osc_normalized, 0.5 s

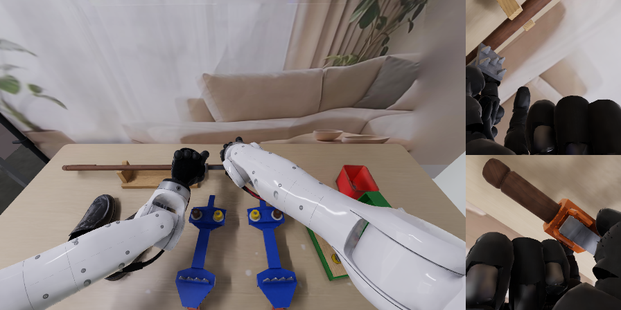R 632 0 75, 2 20 -98, -100 1 -2, 34, tips -17 -127 203, 5 -170 205, -4 -124 120, -5 -129 104, 21 -117 96. L 578 104 148, 55 -25 -80, 82 1 57, 46, tips -28 130 205, -4 180 198, -4 128 108, 4 136 94, 15 128 80. Camera 161 -10 622, 70 1 -72, 0 -100 -1

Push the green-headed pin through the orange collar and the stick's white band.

[-0.001, 0.013, 0.003, 0.000, 0.000, 0.000, 1.00, 0.000, 0.000, 0.000, 0.000, 0.000, 0.000, 0.000, 0.000, 0.000, 0.000, 0.000, 0.000, 0.000, 0.000, 0.000, 0.055, -0.035, -0.083, 0.000, 0.000, 0.000, -0.04, 0.000, 0.000, 0.000, 0.000, 0.000, 0.000, 0.000, 0.000, 0.000, 0.000, 0.000, 0.000, 0.000, 0.000, 0.000]
